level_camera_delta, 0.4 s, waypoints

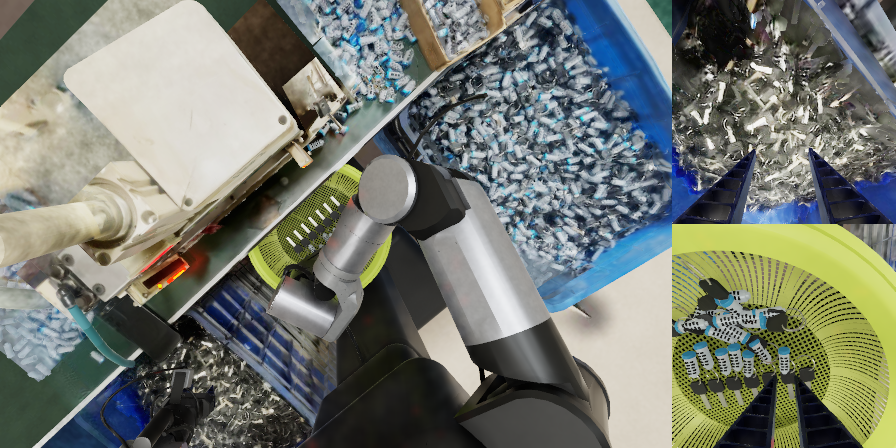R -56 823 -220, 0 100 0, -82 0 -57, 20. L -370 890 -611, -1 100 -7, 100 0 -4, 54. Camera 756, 0 99 -17, 100 0 0

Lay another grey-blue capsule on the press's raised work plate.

R498532501500499500499 L500500500500500500502
